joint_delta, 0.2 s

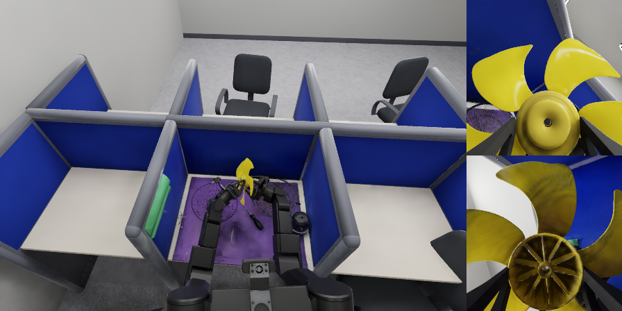R joints -34 -7 -6 -71 -100 -25 64, 577 -17 290, 40 89 22, -19 32 -93, 68. L joints 28 -1 -12 80 72 -9 -34, 576 13 295, 68 -73 12, -49 -32 81, 65. Camera -106 77 1304, 65 -3 -76, -4 -100 0

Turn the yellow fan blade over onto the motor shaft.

R501499502495503498496460 L502500493497504498498459
